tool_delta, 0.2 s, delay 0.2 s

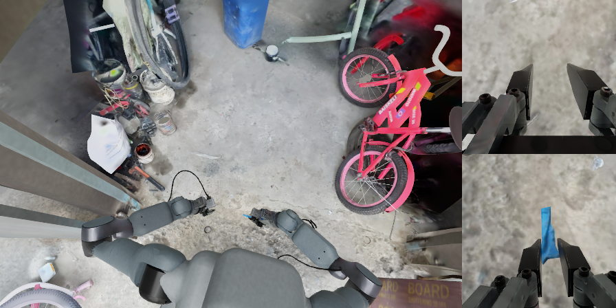R 105 1368 182, -51 84 17, 34 1 94, 17. L -98 1377 235, 46 88 16, 33 0 -94, 32. Camera 1454, 0 93 38, 100 0 0

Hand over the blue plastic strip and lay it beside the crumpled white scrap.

R523503514509500485483 L542541516487510519501
